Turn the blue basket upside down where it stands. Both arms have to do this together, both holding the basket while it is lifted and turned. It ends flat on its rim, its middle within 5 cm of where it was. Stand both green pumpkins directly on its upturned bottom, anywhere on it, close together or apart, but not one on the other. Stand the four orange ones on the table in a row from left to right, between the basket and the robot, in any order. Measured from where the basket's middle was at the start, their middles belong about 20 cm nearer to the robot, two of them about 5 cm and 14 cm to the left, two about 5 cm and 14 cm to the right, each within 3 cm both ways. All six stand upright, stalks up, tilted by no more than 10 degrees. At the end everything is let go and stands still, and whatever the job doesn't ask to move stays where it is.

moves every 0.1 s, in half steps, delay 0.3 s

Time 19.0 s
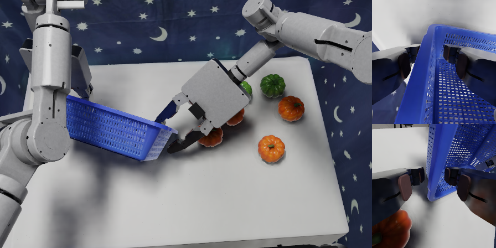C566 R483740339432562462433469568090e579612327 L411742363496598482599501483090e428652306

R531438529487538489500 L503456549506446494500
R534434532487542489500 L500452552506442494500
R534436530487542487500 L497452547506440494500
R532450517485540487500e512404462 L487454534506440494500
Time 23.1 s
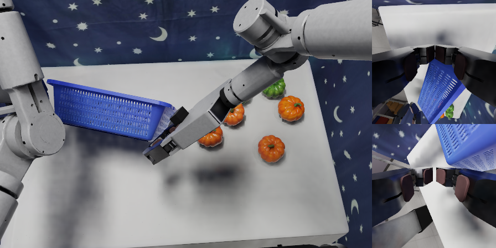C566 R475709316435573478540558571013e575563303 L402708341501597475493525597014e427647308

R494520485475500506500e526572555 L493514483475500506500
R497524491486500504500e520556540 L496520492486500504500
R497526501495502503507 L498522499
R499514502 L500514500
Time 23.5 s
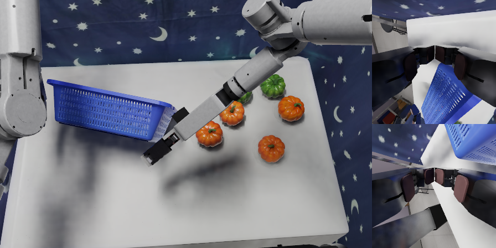C566 R474710312431561462536575556012e580576315 L400709336494588453491546588014e422637312

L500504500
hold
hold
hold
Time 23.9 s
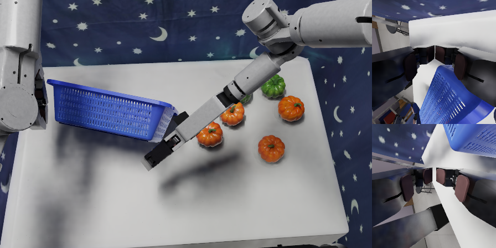C566 R474713312430560461535577554015e582582320 L400711337494588452491547588014e420635313

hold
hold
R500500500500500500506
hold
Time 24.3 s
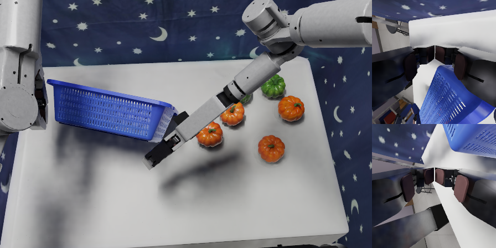C566 R474713312430560461535576554013e582582320 L400711337494588452491547588014e420635313

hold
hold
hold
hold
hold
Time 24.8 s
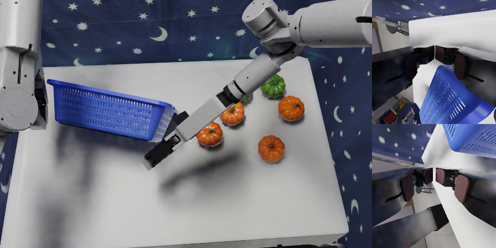C566 R474713312430560461535576554013e582582320 L400711337494588452491547588014e420635313

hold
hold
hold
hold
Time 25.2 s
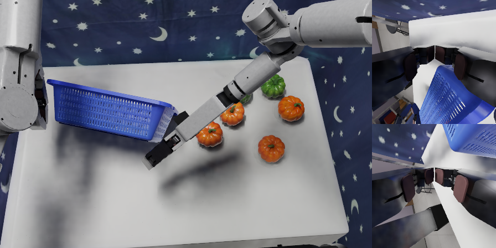C566 R474713312430560461535576554014e582582320 L400711337494588452491547588014e420635313

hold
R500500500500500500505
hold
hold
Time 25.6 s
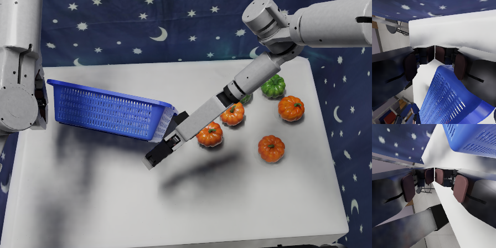C566 R474713312430560461535576554015e582582320 L400711337494588452491547588014e420635313

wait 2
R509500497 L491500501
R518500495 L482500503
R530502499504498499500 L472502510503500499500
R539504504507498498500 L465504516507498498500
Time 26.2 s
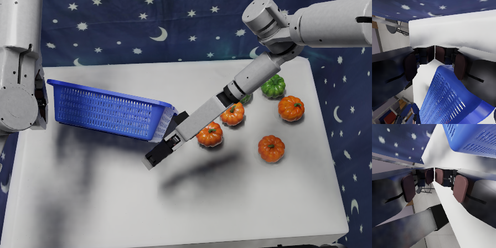C566 R474713312430560461535577554014e583581320 L399712337494587452490547588014e419635313

R536508526520498496500 L479510527521496492500
R528514543532498492500 L494516536535496488500
R522516549537496491500 L504522539540494488500
R520516553539496490500 L508522540540494488500
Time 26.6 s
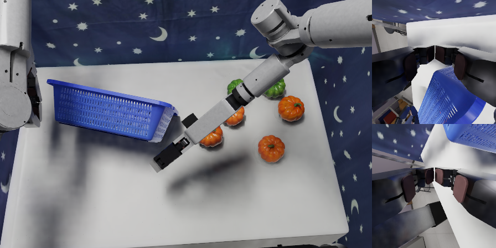C566 R482716315432565466536570562014e585576317 L394713342498593463491537593014e418641312

R520518553539496490500 L508522539542494488500
R520516553539496490500 L508522539542494487500
R520518553539496490500 L508522540542494487500
R519518551539494490500 L508522540542494487500
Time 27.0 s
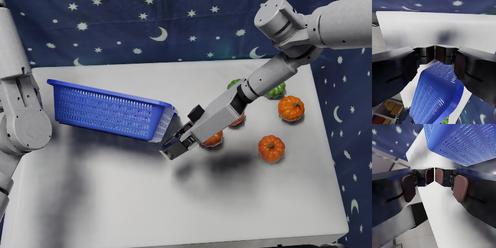C566 R486719325437576483538549578014e583568311 L394716350506599489490512599014e423653307

R509514543532496492500 L513520530535494488500
R500512538527498494500 L520518523528496490500
R484508524516498497500 L531512508516498495500
R467502510 L537506495505498497500
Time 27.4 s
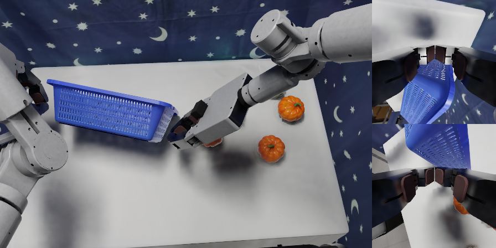C566 R490723337443582503538523589014e580562305 L396720358515597519486483598014e428665301

R466500508 L536502493
R471500505 L529500495
R480500502 L520500496
R487500502 L514500496
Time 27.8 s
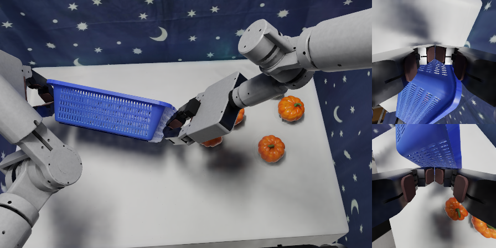C566 R484723341444582509538516591014e576562303 L403722359518595526484477596014e433669296

R500500500500500500500 L500500500
R500500500 L500500500
R489496501 L493500502
L493500502
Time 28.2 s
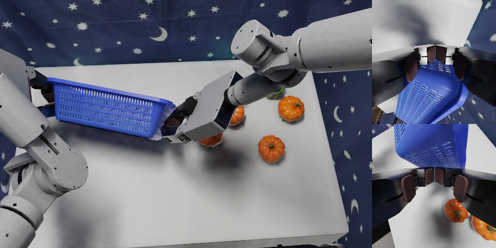C566 R487725341445583509539516591014e574562302 L405721358517595526484476596014e435670295

R511498497 L489500503
R509500497 L489500501
R503500499 L496500501
hold
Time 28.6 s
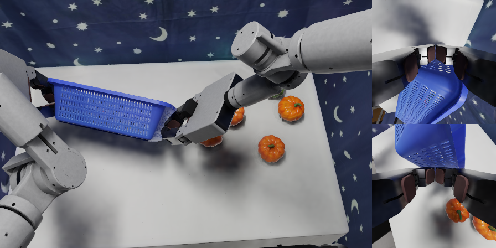C566 R485724340445583509538516591014e575562303 L404722359517595526485476596014e435670295

hold
R496500501 L505500497
R491498501 L509500497
R491498503 L511500497
R491500501 L511500497
R491500501e504504508 L509500499
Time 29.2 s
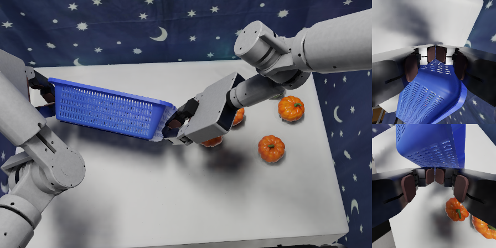C566 R485724341445583509539516591014e575562303 L404722359518595526485476596014e434670295

R493500502e508504509 L507500498
R492498498 L505500497
R494498500 L507500498
R496498501 L504500499
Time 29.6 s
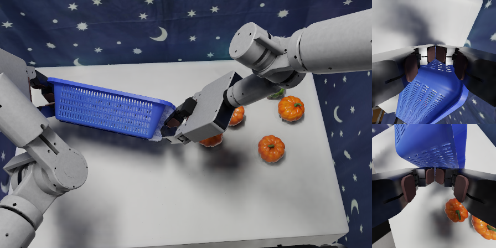C566 R484724341446583509539515591014e575562303 L404721359516595527484475596014e436670295

R496498501 L504500499e494508498
R496498501 Le494508498
R496498501
hold
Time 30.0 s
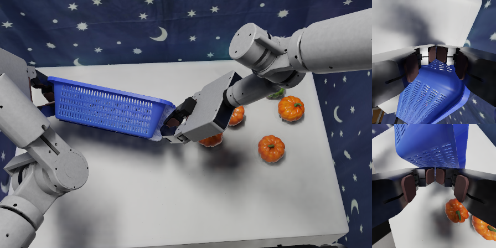C566 R484724341446583509540516590014e575563303 L404721359516595527484475596014e436670294

hold
hold
R496498501
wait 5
R496486494495500503500 L502490492494500500500
R492474487489500503500 L501478485489500503500
R489458475479498506500 L498460474480500504500
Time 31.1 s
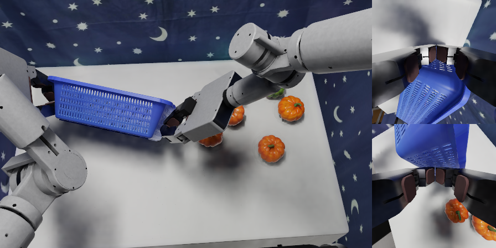C566 R484724341445583508540517590014e575562303 L404721358516595526484476596014e434669296

R487444468474498508500 L497446465471500505500
R482446465468500508500 L492446460464500507500
R480456458461500508500 L490454455461500510500
R479468455459500510500 L489468450459500510500
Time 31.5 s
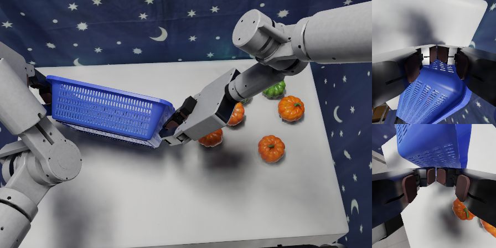C566 R484717335442582496538531587014e577562304 L404714353514598512484490598014e432662300

R477478455458500512500 L490478448457500509500
R480488453461498510500 L491490451457500509500
R480494458463500511500e498572546 L492496453461502508500
R484506465470500509500 L493506462468502506500
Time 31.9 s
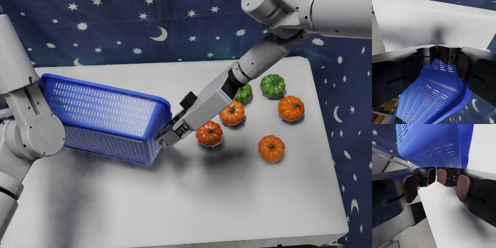C566 R481710324438573472536558573014e580569310 L402707343507598482484519597014e426650308

R488518473477500507500 L495514469473500504500
R492522487488500504500 L499520483485500501500
R494524498 L502524494
R495512503 L503516499
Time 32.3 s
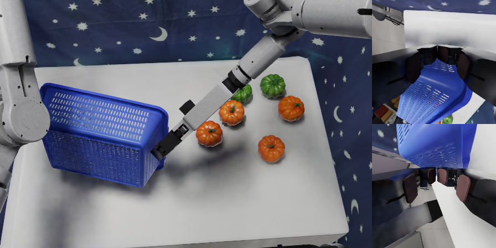C566 R479712315434560456532576556014e581583319 L400709334502591458482541589014e422643311

R497502503 L507506498
L507502498
L507502498
L507502498
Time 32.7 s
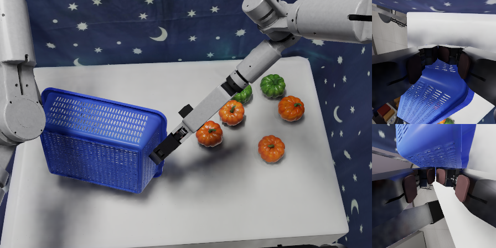C566 R478714315433560455531577556014e581587321 L399711334502590457482542589014e421643311

L507500498
L507500498
L506502500
L506502500
L507502498
L505500497
L505500497
L505502497
L507502498
L507500498
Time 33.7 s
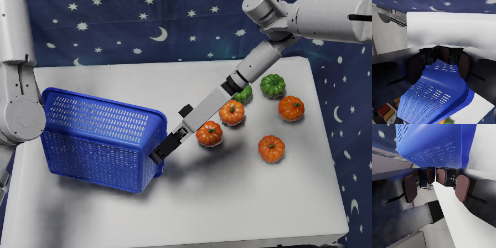C566 R478714315433560455531577556014e581587321 L399711334502591458482542589014e421643311

L507500498
L506500500
R498502518504500499500 L510504509503502497500
R498506533509498497500 L511508523508504496500
R498508552516498495500 L512510535513506494500
R496508564521496494500 L510510545516506490500
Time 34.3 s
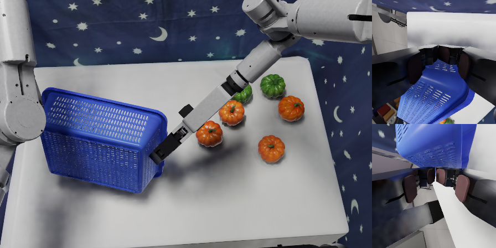C566 R479715317434561456532576557014e580586321 L400712336502591459482541590014e421643311

R496510577527494494500 L510512554520508492500
R496514583531494495500 L507514561522510490500
R494516589535492497500 L506518565524510491500
R495518593537490495500e459494478 L506522565526508492500
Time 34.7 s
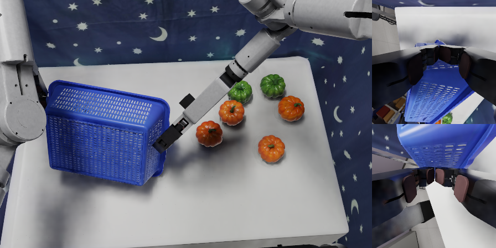C566 R480717328438569463533566568014e577585319 L401714345505595469488531594014e421644311

R495524593539488496500e457496477 L506526565525504494500
R495528591543486497500 L505528563525502494500
R493528586542484499500 L505530556527502496500
R493528580542482499500 L503532554526502498500
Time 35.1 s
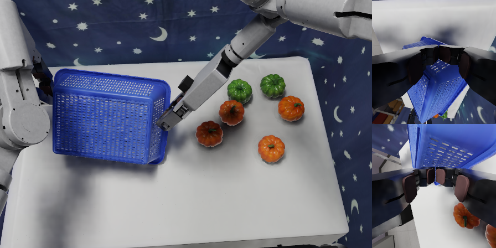C566 R481722348442579479529544585014e572583316 L401718359509599487494513599014e422648309

R493526572540482499500 L504530546524502497500
R492524563539482498500 L504528539524502497500e529536476
R492526556534484499500 L503530537521502499500e530534474
R495528553532484500500 L508532534517504499500
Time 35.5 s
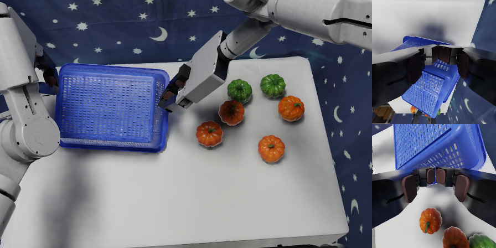C566 R481729368445583500515510598014e569583314 L400724372510599509495492600014e426657305

R498530546525486500500 L506534532513504500500
R498530537519490500500e493526508 L508536528510504501500
R498530531513492500500e491528508 L508534521506506500500
R501530523507494498500 L509532518502506501500
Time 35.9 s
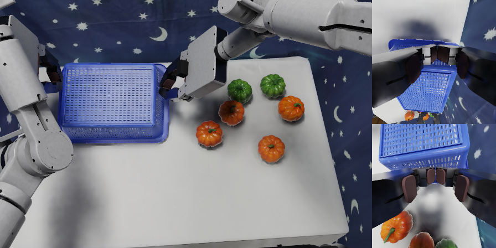C566 R481733378445583512505489599014e568585315 L400729379510598520497480598014e430662301

R499526516504496499500 L508528515
R498522512503496499500 L506524513500504500500
R498516508 L504518508
R496514505 L505512504
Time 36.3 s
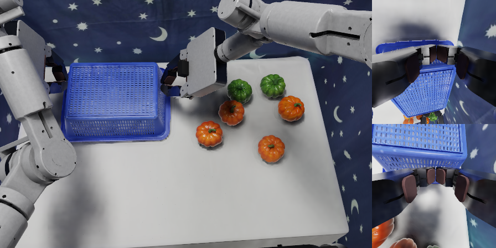C566 R481739384445582515500482598014e567590317 L401736384509597522500478597014e430666299

R501510503 L497508501e506494502
R508510501 L492508499e504494501
R521508501 L486508498
R529508501 L473508498
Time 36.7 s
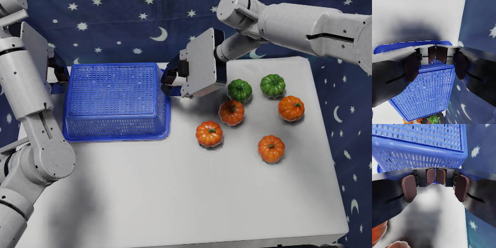C566 R481741386445582515499481598014e568593318 L400739385510597522502478597014e429666299

R527504502 L473506498
R521502501 L480502498
R510500501 L490500499
hold
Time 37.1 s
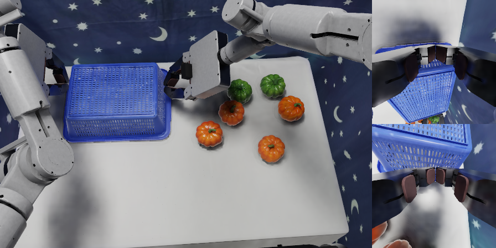C566 R485743384445582514498482598014e570593319 L397740384511597522502478597014e428666300

hold
hold
R500498500502498501540 L500498500500500500540
R502498501502500501540 L500496500500500500540
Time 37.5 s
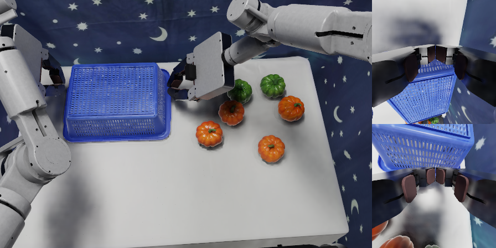C566 R486744384445582514498482598014e571593320 L396740384511597522502478597014e427666300

R507478498500500500540 L497478497500500500540
R509458497500500500540 L494462494500500500540
R518436497500504500531 L488434492502500501532
R525422495498506499513 L487414487500500500513
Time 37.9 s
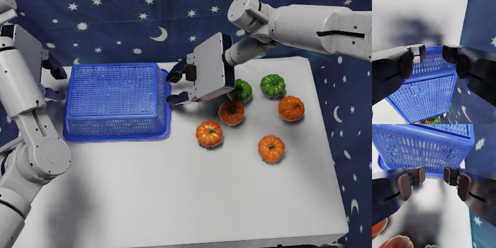C566 R487742384444582514498482598073e572590319 L397739383512597521502478598070e427665301

R529436495496522501500 L484404484
R532460494492536499500 L483404480
R533478488489546501500 L483424463493500502500
R533488488489552501500 L483442448487502502500
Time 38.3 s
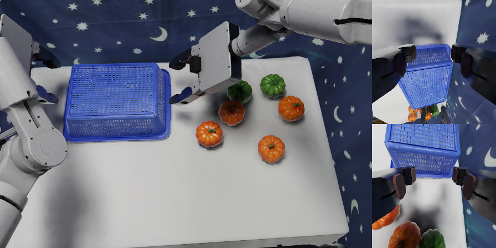C566 R491728383445582517507484599101e572579314 L394724380512597521502479598099e426659304

R535492484489554503500 L483464431482502503500
R536492487492554506500 L483480418478500503500
R537492485493556508500e497464465 L484488413475502505500
R535492484492556510500 L485488411475502505500
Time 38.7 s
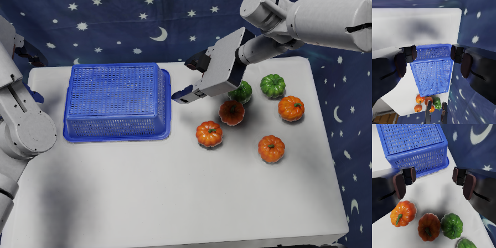C566 R498726381453584529544494589101e569569305 L391710369511599513503487599101e423651308

R532492481494554513500 L486490420477500505500
R535494484496554513500 L488492429480500504500
R533494481498554518500e634516586 L490494453487502502500
R533494481499554521500e635540601 L494496473493502502500
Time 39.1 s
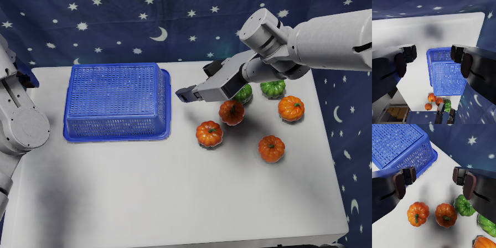C566 R506724379462582543578503563101e572564302 L388709350508600494504506600101e420650309

R525492476498554527500 L497500489
R529496476500550525500 Le492506499
R534500473504548520500 Le489506501
R535504469506546515500
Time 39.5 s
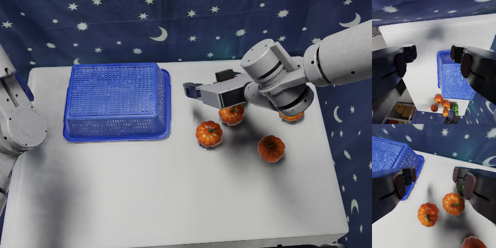C566 R514721377472576559596519521101e585568312 L387708343506599487506512599101e419650309

R540514454504540495500
R550522445502536475500e412554499
R548530444504532468500e401582501
R546546435505530466500
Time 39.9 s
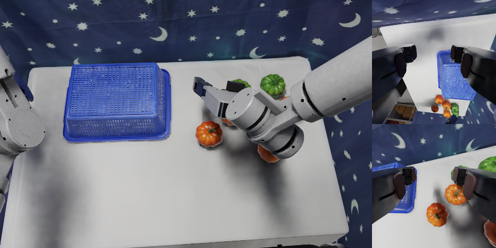C566 R525722371492572569597522488101e576579315 L386708343506599487506512599101e418651309

R530536453504518474500
R514526471503508484500e469578511
R510510489501504492500e501554521
R502512486
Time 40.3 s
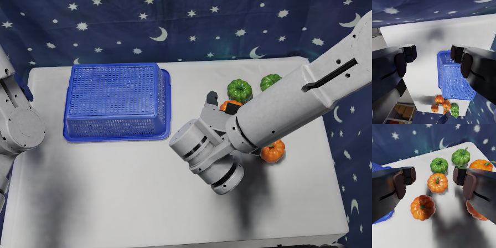C566 R532730361517570569596504472101e561590314 L386708343506599487506512599101e418651309

hold
hold
hold
hold
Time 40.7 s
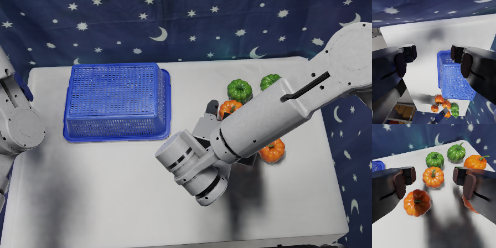C566 R533732360521569569595501470101e558598315 L387708343506599487506512599101e418651309

hold
hold
R501510509500498500500
R503518518502496501500
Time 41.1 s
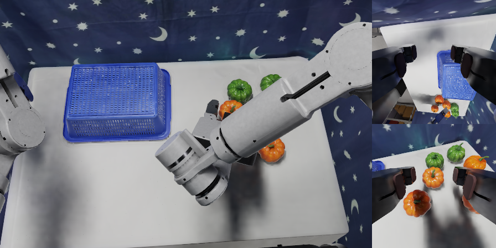C566 R533731360521569570595501470101e558599316 L387708343506599487506512599101e418651309

R506534527503492499500e521550526
R508546534503492499500e529568535
R510548520
R509540511
R504536512e519554519
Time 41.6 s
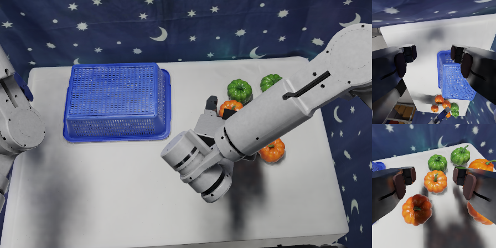C566 R534736366518567572597502475101e561604318 L387708343506599487506512599101e418651309

R504536512e525562521
R506540506
R506536508
R504526508e516542509
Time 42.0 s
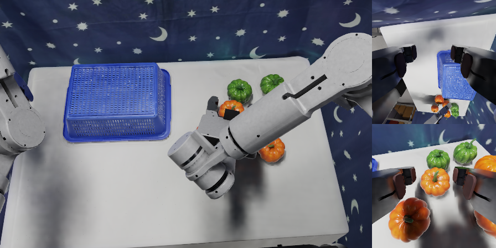C566 R535745370518567572597502475101e565615322 L387708343506599487506512599101e418651309

R503518505e522544511
R503512499
R501504498
hold
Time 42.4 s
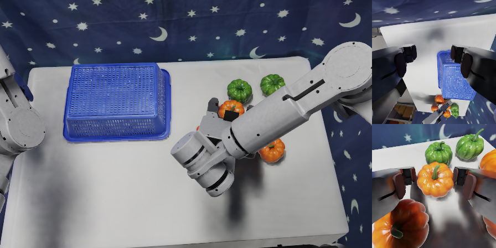C566 R535750371518567572597502475101e567622324 L387708343506599487506512599101e418651309

hold
R500500500500498500492
R500500500500498500492
R500498500500500500484
R500498500500500500484e516528508
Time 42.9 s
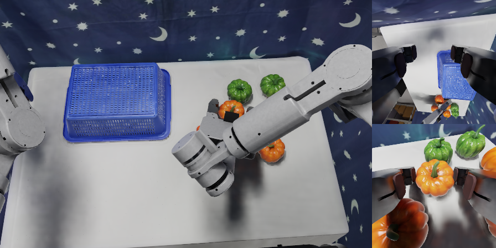C566 R535750371517567572597502475090e568624325 L387708343506599487506512599101e418651309

R500490500500500500484e522528509
R503488497500502500484
R497446501500500500484
R497414501500498500485
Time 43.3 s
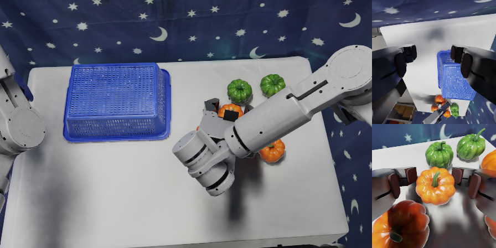C566 R536749371517567572597502475059e570624326 L387708343506599487506512599101e418651309

R487390502498494499484e527426509
R478382497494492498490e527412502
R500500500500500500487
R500500500500500500495
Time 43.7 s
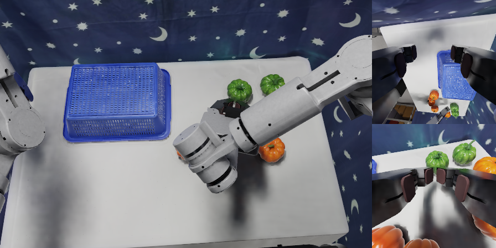C566 R535736369517569571597500477022e573618327 L387708343506599487506512599101e418651309

R497482489497496497500
R492474506
R501496504
R499496504
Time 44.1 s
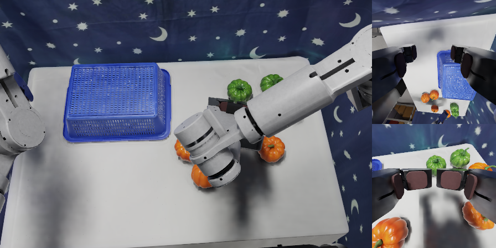C566 R533729369516569570598499478000e575612327 L387708343506599487506512599101e418651309

R499496504
hold
hold
R499490497500500500540
R498480493500500500540
